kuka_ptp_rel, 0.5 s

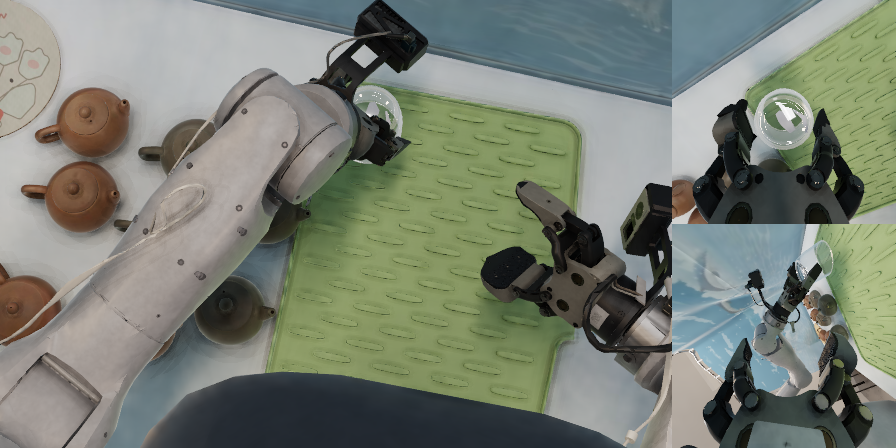R joints -90 -89 101 -108 -2 38 68, 399 -94 181, 50 83 -24, -47 3 -88, 98. L joints 57 -86 -61 -78 74 -2 -67, 514 55 60, 44 -25 -87, -49 -87 0, 83. Camera 179 18 1012, 22 5 -97, 22 -98 0

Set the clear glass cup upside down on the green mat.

R: PTP_REL {A1 -0.27, A2 1.49, A3 -0.96, A4 -0.01, A5 2.18, A6 0.02, A7 -1.78}
R: GRIP(98.2)
L: PTP_REL {A1 0.06, A2 -0.26, A3 0.15, A4 1.98, A5 0.26, A6 -0.34, A7 1.86}
L: GRIP(72.5)
